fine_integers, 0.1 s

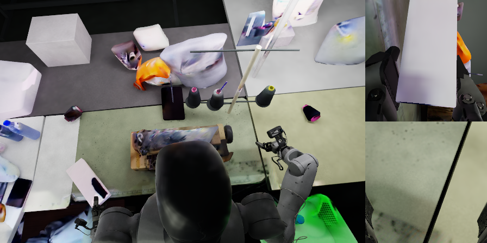R 356 -453 205, 76 29 -59, 36 -93 0, 121. L 141 483 51, 97 13 -18, 17 4 98, 49. Camera 46 8 1277, 38 -3 -92, -10 -100 -1
35564,-45305,20536,-26121,-4862,-13361,12060,14097,48278,5073,12481,14586,11976,4915

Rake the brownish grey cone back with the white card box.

35564,-45305,20535,-26121,-4862,-13360,12060,17256,49146,10268,12431,14753,11917,708
